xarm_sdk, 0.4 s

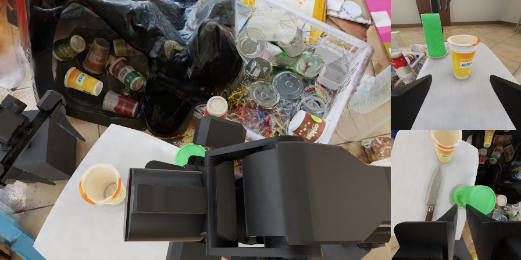R -48 -56 432, 18 31 -93, 98 4 20, 13. L -44 183 344, -20 -93 -31, -98 21 -1, 86. Camera -119 -71 860, 35 8 -93, 26 -97 2
right.set_servo_cartesian([-48.0, -55.7, 431.6, 168.0, -17.5, 96.0])
right.set_gripper_position(126)
left.set_servo_cartesian([-43.6, 183.2, 344.4, -178.6, -72.0, -103.5])
left.set_gripper_position(850)

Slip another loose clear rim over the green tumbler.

right.set_servo_cartesian([10.4, -75.7, 448.7, 174.8, -19.6, 86.2])
right.set_gripper_position(132)
left.set_servo_cartesian([-43.6, 183.4, 344.5, -178.5, -72.0, -103.6])
